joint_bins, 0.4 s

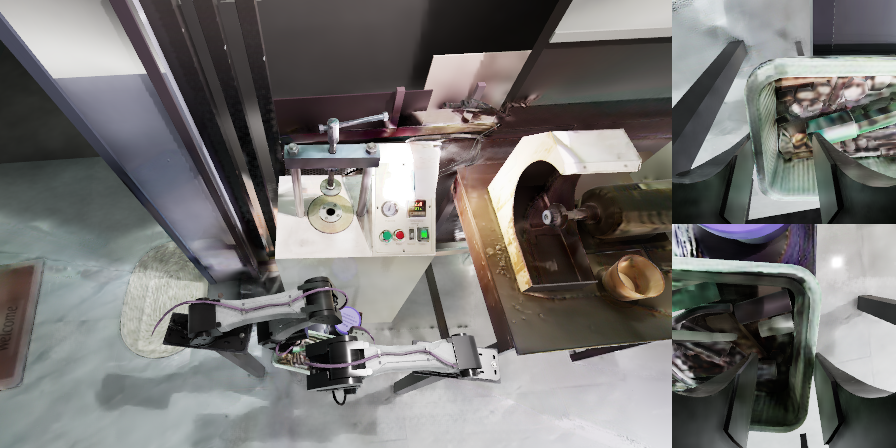R joints 101 172 63 11 33 106, 16 -64 -332, 55 -1 -83, -5 -100 -2, 46. L joints -73 180 40 57 -13 -66, 49 169 -335, 25 -4 -97, -12 -99 1, 46. Camera -165 -10 936, 48 3 -88, 11 -99 2

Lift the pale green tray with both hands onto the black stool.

129 105 106 127 128 129 134 134 115 113 132 132 135 135
